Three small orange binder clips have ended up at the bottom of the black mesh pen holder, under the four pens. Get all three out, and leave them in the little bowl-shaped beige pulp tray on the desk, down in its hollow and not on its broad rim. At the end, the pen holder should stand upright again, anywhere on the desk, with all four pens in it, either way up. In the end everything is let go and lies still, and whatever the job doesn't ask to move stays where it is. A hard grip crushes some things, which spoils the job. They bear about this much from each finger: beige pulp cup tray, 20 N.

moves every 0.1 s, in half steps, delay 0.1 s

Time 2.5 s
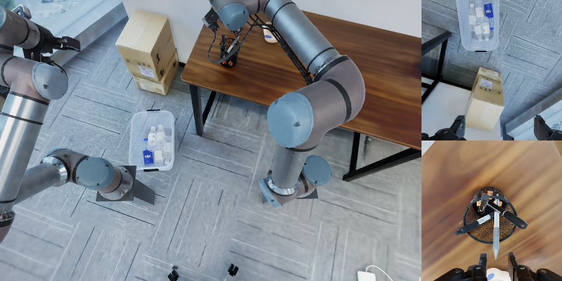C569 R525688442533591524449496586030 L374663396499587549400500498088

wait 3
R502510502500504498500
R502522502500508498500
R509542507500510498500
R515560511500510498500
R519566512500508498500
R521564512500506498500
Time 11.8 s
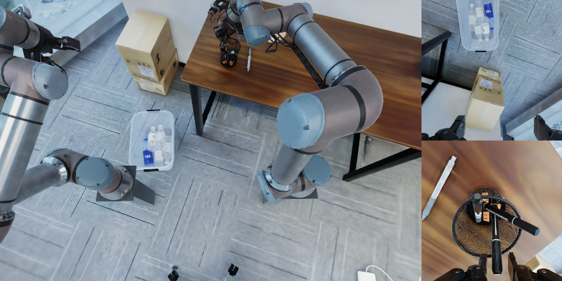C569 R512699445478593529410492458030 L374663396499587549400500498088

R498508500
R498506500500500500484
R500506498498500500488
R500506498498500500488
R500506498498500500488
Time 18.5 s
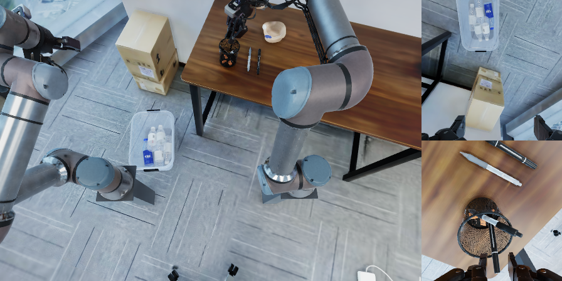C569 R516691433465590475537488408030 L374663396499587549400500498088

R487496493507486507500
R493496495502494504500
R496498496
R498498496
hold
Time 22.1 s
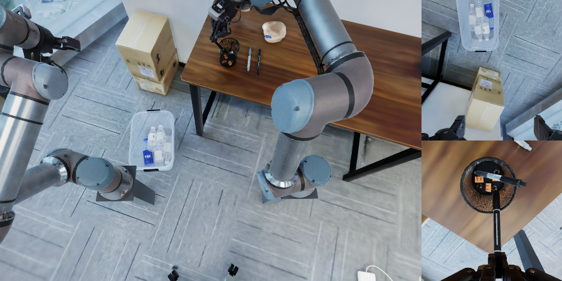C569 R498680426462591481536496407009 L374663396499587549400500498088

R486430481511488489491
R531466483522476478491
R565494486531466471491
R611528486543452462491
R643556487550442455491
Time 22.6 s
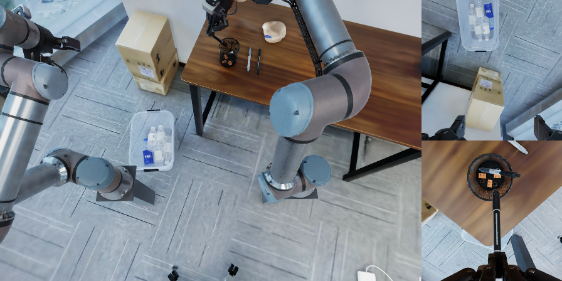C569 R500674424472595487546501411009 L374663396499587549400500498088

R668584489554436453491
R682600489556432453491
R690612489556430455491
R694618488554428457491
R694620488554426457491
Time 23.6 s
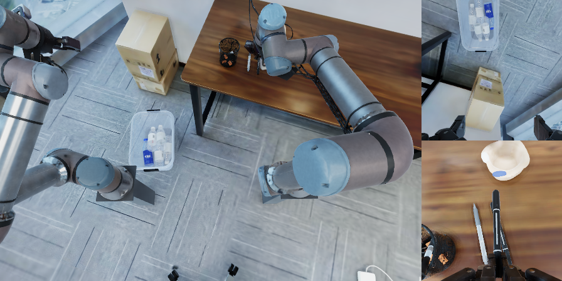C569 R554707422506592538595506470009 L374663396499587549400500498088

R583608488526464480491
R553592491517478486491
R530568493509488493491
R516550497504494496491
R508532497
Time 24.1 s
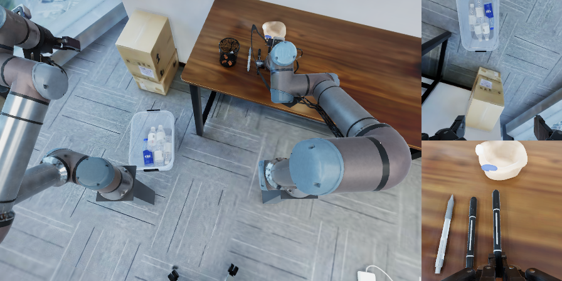C569 R564722421507587549599500485009 L374663396499587549400500498088

R504518498
R502510498500500500521
R502506500500500500521
R500502500500500500521
R500500500500500500521
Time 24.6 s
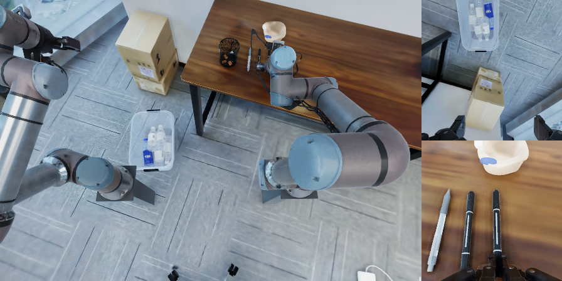C569 R564724420507587549599500485019 L374663396499587549400500498088

R500498500500500500511
hold
hold
R500486500
R500474500
R490442503496496500500
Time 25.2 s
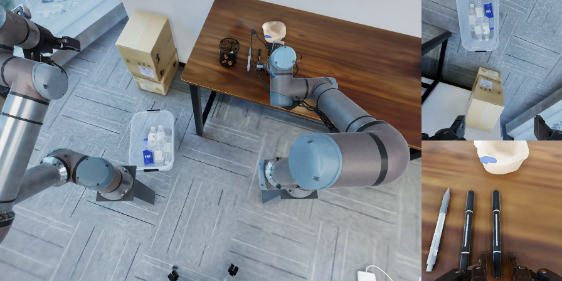C569 R564724420507587549599500485030 L374663396499587549400500498088

R483416508490494499500
R453386514474482496500
R426366521459472496500
R396356528443462493500
R374356532429454490500
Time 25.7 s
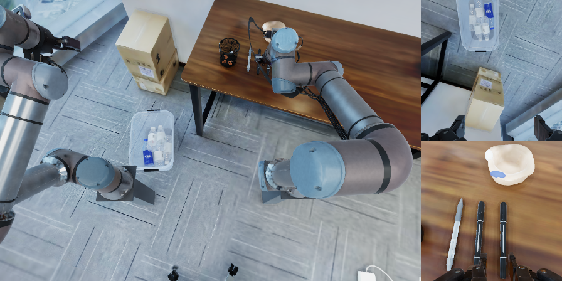C569 R559709423505592539600497493030 L374663396499587549400500498088

R356368533421448489500
R344382532414444486500
R344414528416444486500
R348442524420446483500
R375470518434456486500
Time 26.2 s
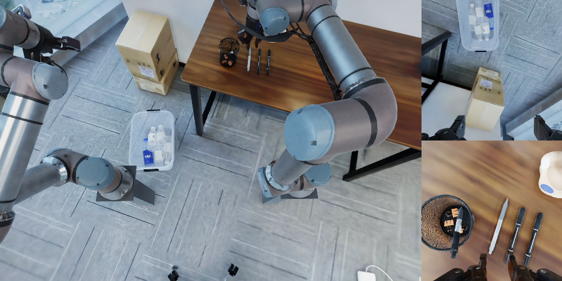C569 R537692428506600499597494523030 L374663396499587549400500498088

R401488511449466489500
R434498506467478491500
R460500504480486496500
R478502502490492497500
R490502501494496499500
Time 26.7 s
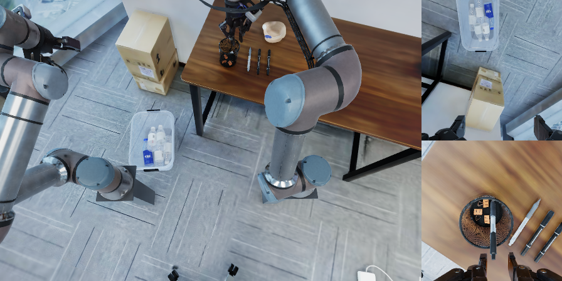C569 R525690430513597479593496538030 L374663396499587549400500498088

R494502501
hold
hold
hold
hold
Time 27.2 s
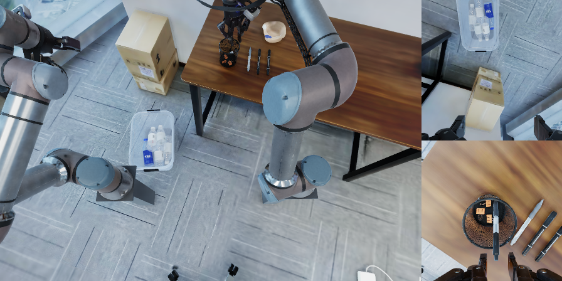C569 R524690430513597478592496539030 L374663396499587549400500498088

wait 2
R502506500496502498500
R502510500489502495500
R505530493487502493500
R509546489485502493500
R509554485488502495500
R510554483492502497500
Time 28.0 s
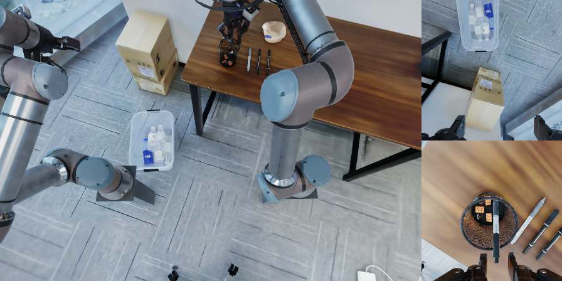C569 R525694429515595473592496538030 L374663396499587549400500498088

R509546485
R507534489
R505520493
R504510496
R504504498500500500470
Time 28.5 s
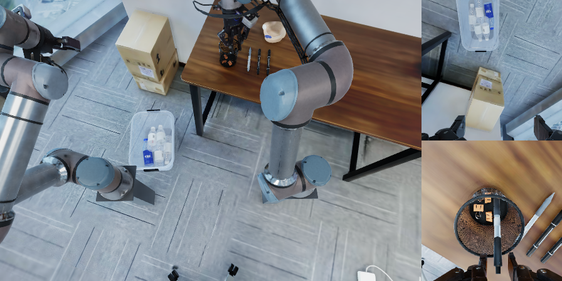C569 R526700427516594470593496538030 L374663396499587549400500498088

R502502500500500500470
R502500500500500500470
hold
R502498500500500500484
R502498500500500500491
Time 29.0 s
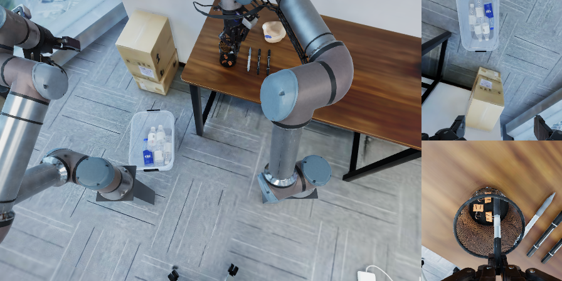C569 R526700427516594470593496538009 L374663396499587549400500498088

R502498500500500500491
R500498500500500500491
R500498498
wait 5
R501492494
R503480488
R509450471
R516422454
R522388436
R527364421
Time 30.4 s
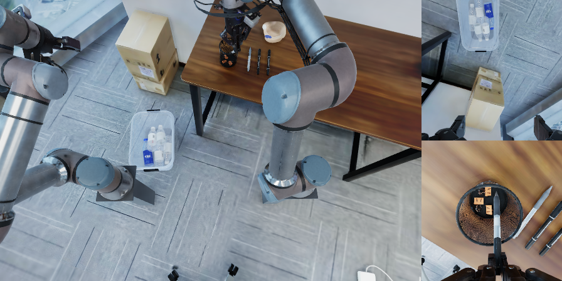C569 R527694423516594470593496538009 L374663396499587549400500498088

R527366421
R525374427
R533404441508504501491
R538430454514506503491
R555468469526514504491
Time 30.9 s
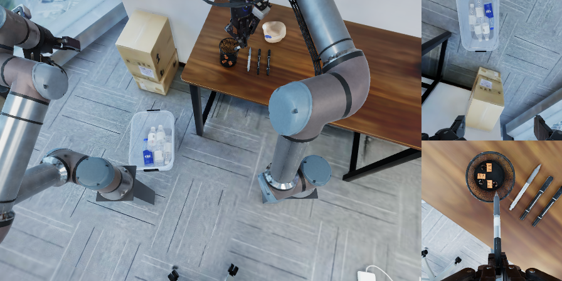C569 R531675412516595471593496537009 L374663396499587549400500498088

R569502482537518507491
R594544497553528509491
R615576509567534510491
R630608520580540513491
R641628527585544512491
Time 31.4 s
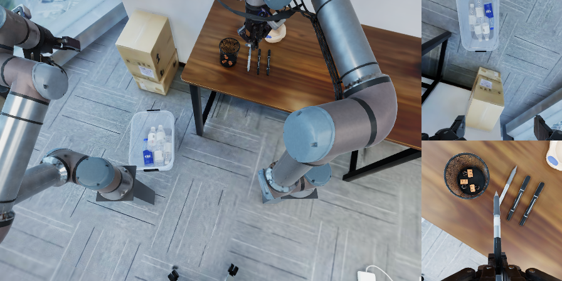C569 R544679411509599494597492524009 L374663396499587549400500498088

R643642531590544514491
R645652531590544514491
R637658530585542512491
R631662528581540513491
R606650520565534510491
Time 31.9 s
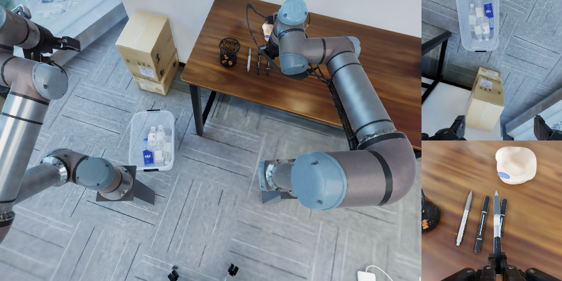C569 R565702417506593537600495498009 L374663396499587549400500498088

R584638514553526507491
R555614505535518505491
R534594503520510502491
R518570500510506501491
R510550499
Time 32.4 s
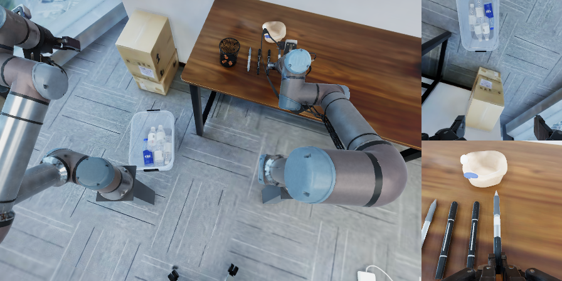C569 R575720419508582556599499486009 L374663396499587549400500498088

R504532500
R502518500
R502512500500500500521
R502508500500500500521
R502506500500500500521
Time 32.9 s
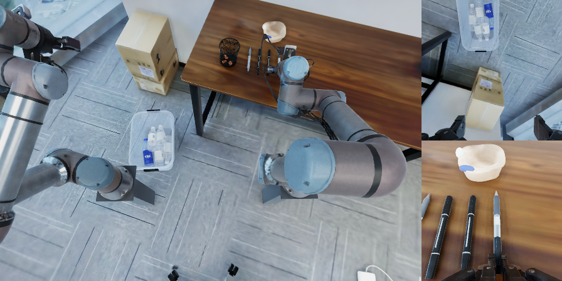C569 R576723419509582557599500485009 L374663396499587549400500498088

R502504500500500500521
R500502500500500500511
hold
hold
hold
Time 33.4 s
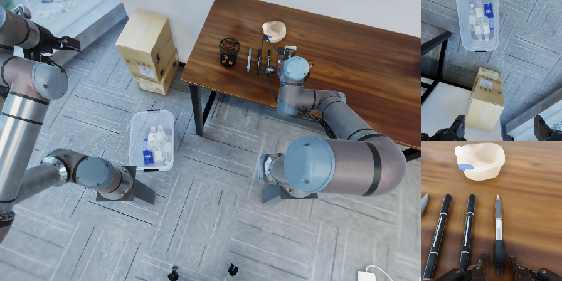C569 R576724418509582557599500485030 L374663396499587549400500498088

R500486500
R500474500
R492446503495504507500
R482420504487508511500
R461410508470520525500
R439406510455530536500
R419414511440540548500
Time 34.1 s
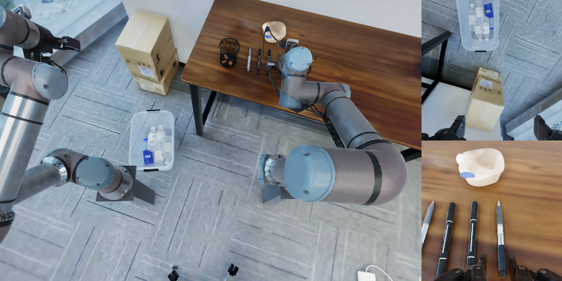C569 R573715419506587550598505480030 L374663396499587549400500498088

R405422513429546557500
R395434514423550561500
R389440514419552564500
R385446515418552564500
R383450517416552564500
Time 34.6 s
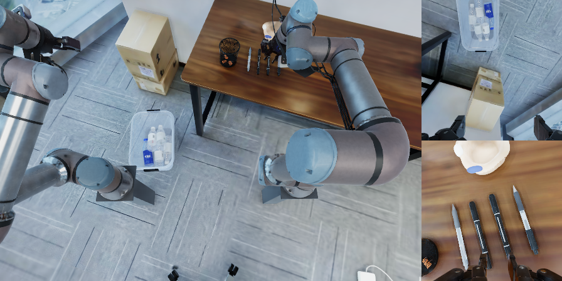C569 R558705422485598515586521453030 L374663396499587549400500498088

R383452517416554566500
R383452521416554566500
R383452521416554566500
R384452523416554566500
R390454524419552562500
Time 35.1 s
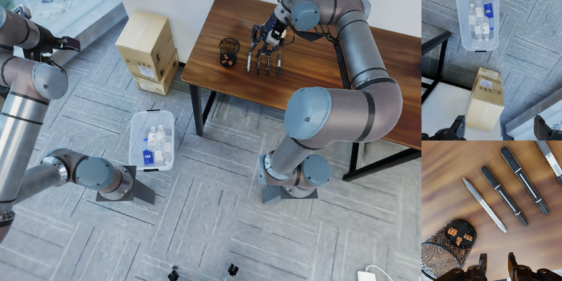C569 R540699424452586482561519423030 L374663396499587549400500498088

R394456526423550559500
R416464522438540548500
R433472518451532539500
R457480514468520525500
R475488508481512514500
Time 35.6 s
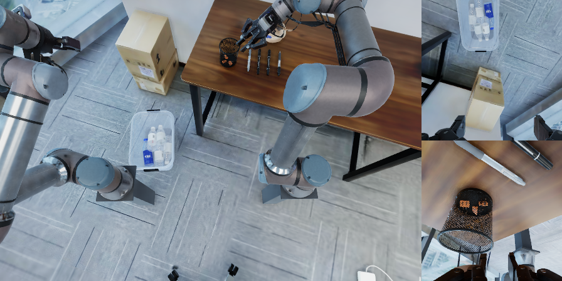C569 R527694427427561470540503408030 L374663396499587549400500498088

R488492505489506507500
R494496503494504503500
hold
hold
hold
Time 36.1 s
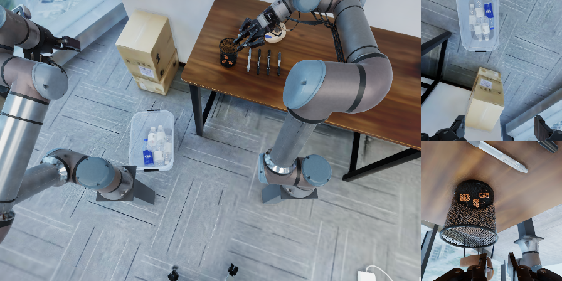C569 R525693427424558470537500407030 L374663396499587549400500498088

hold
hold
R498508498
R494518497
R483536492
R475554486
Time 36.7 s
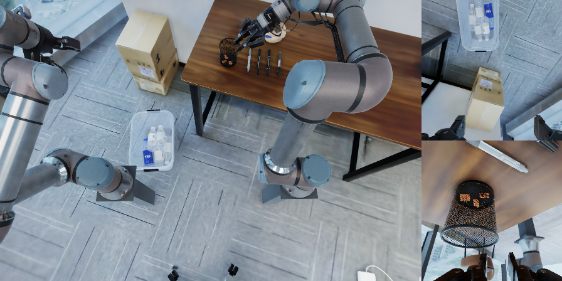C569 R525694428424558470536500407030 L374663396499587549400500498088

R473556486
R475554486
R479542490
R483532492
R489522493
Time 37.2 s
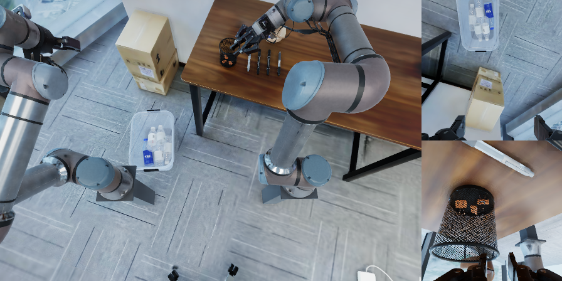C569 R521701426424558470536500407030 L374663396499587549400500498088

R493514495
R496508496500500500470
R498506496500500500470
R498504498500500500470
R498502498
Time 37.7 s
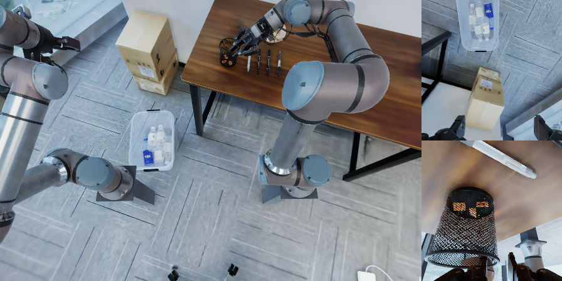C569 R521703426424558470536500407016 L374663396499587549400500498088

R498502498500498500484
R500500498500498500494
R500500498500498500495
R500500500500500500495
hold
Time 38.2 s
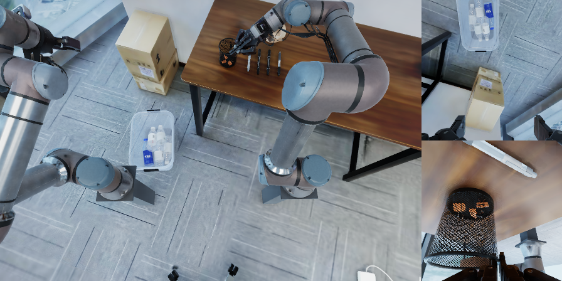C569 R520703425424557470537500407005 L374663396499587549400500498088

hold
R502486502
R502472500
R513450507501500494495
R526428516505500488495
R557422535509500469495
R587420552514500453495
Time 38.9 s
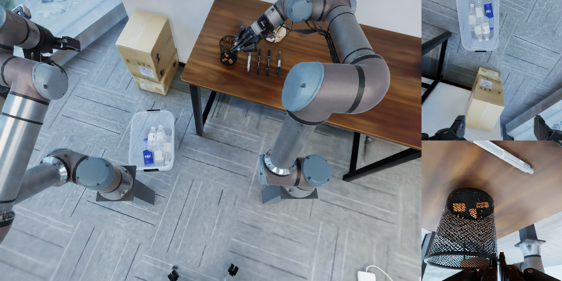C569 R522697426426560470537499407005 L374663396499587549400500498088

R626430577520500434495
R657440594525502417495
R679454608528502407495
R694468619529502401495
R700482624529502397495
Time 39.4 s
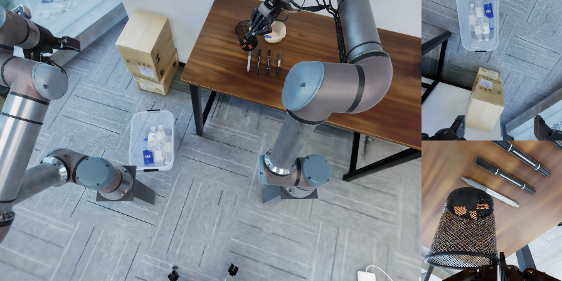C569 R543689439455586478536495407005 L374663396499587549400500498088

R703494628528502395495
R699514628526502393495
R696530627526502391495
R669544613524502393495
R646552599523502397495
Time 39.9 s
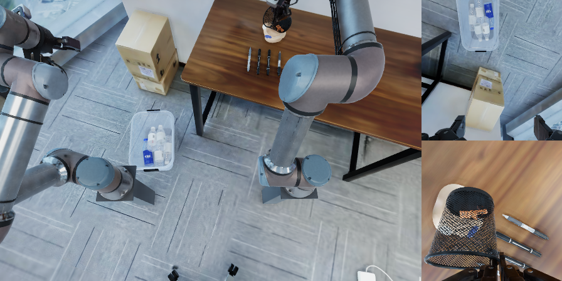C569 R573692457508599491531489406005 L374663396499587549400500498088

R605548573518502414495
R571542550516502430495
R543528530510502455495
R522518518506500473495
R511510509503500486495
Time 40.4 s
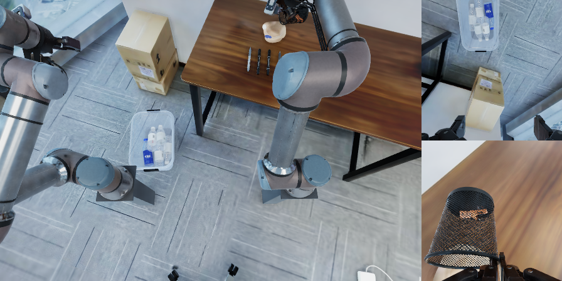C569 R586698466544590499526486404005 L374663396499587549400500498088

R504506504501500492495
R502502502
hold
hold
hold
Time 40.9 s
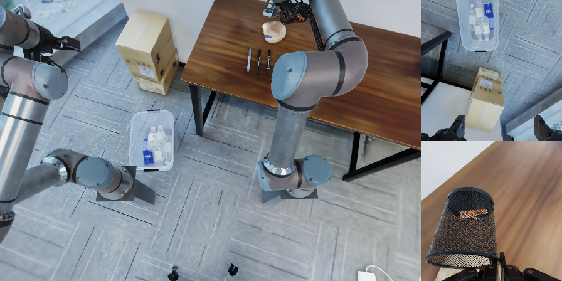C569 R586698467547588499525486404005 L374663396499587549400500498088

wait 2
R498506500501500494495
R496512498503500488495
R492522497508500473495
R488532497510500461495
R486532495510500457495
